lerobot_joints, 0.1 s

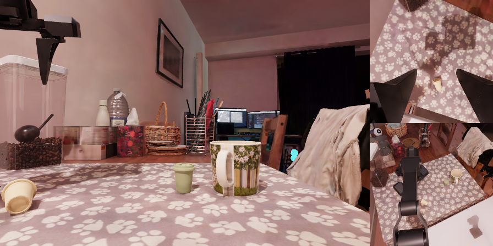R joints -21 75 67 -62 -11 -39, 276 -72 183, 37 6 -93, 32 -94 7, 66. Camera -43 -326 102, 100 -1 3, -1 -100 0
{"j1.pos": -20.9, "j2.pos": 75.5, "j3.pos": 66.9, "j4.pos": -61.9, "j5.pos": -10.7, "j6.pos": -38.8, "grip.pos": 77}

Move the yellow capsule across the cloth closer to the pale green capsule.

{"j1.pos": -26.1, "j2.pos": 81.3, "j3.pos": 62.7, "j4.pos": -64.4, "j5.pos": -6.0, "j6.pos": -54.7, "grip.pos": 67}
